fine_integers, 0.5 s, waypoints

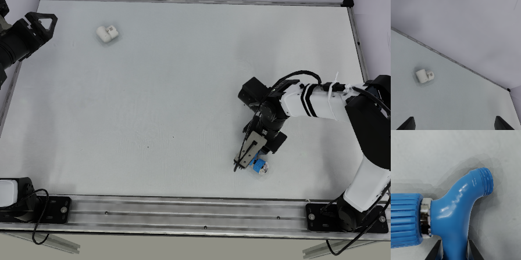R 189 -189 19, -14 10 -99, 62 79 -1, 25. L 392 356 274, 88 -31 -35, -1 -76 65, 76. Camera -172 -21 901, 43 1 -90, 3 -100 1
18918,-18922,1943,-9734,-28131,-708,2460,39211,35633,27413,21322,4695,12890,7598

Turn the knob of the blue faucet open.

17918,-18950,5943,-12113,-26638,-843,0,33489,25471,23413,20773,5390,9263,7630
